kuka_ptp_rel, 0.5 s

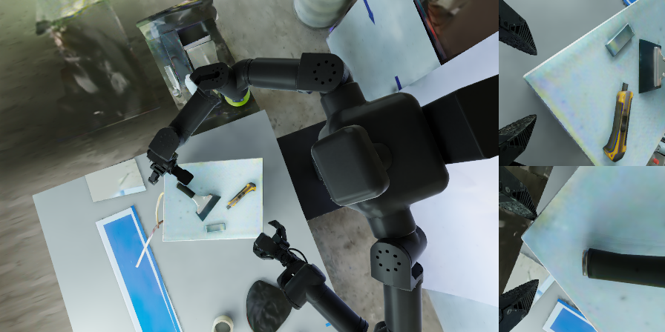R joints -63 -32 76 -58 30 -4 57, 610 -234 180, 28 3 -96, 79 56 25, 93. L joints -44 70 -76 -131 62 45 9, 313 147 184, 28 -42 -87, -83 -55 0, 93. Camera 298 -33 1345, -3 -8 -100, -94 35 0

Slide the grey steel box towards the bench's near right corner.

R: PTP_REL {A1 1.04, A2 3.03, A3 1.22, A4 6.17, A5 0.87, A6 -2.12, A7 -3.99}
R: GRIP(93.7)
L: PTP_REL {A1 0.86, A2 -3.81, A3 -1.05, A4 3.91, A5 -1.94, A6 -0.74, A7 0.18}
L: GRIP(93.6)
